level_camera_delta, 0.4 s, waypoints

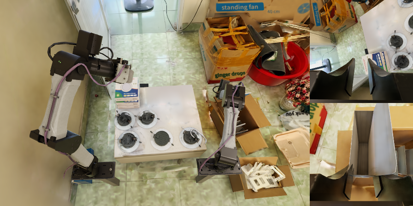R 529 1183 692, 78 55 29, 32 5 -95, 38. L -115 575 449, 77 60 22, -20 56 -81, 27. Camera 962, -2 87 49, 100 2 0

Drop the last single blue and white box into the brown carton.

R500567480494502500496 L500500500500500500501
